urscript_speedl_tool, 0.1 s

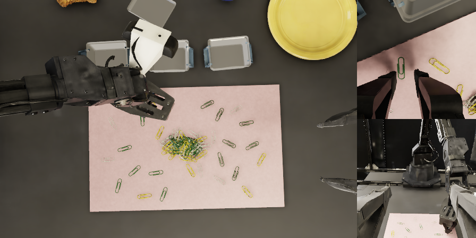R 179 539 -4, -100 -8 -2, -2 -2 100, 62. L -94 839 91, 1 100 0, 92 -1 -40, 18. Camera 862, -2 100 7, 100 2 0

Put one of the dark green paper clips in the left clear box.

speedl(in_tool([0.000, 0.000, 0.000, 0.00, 0.00, 0.00]), a=5) # right
rq_move(3) # right
speedl(in_tool([0.000, 0.000, 0.000, -0.01, 0.00, -0.04]), a=5) # left
rq_move(184) # left
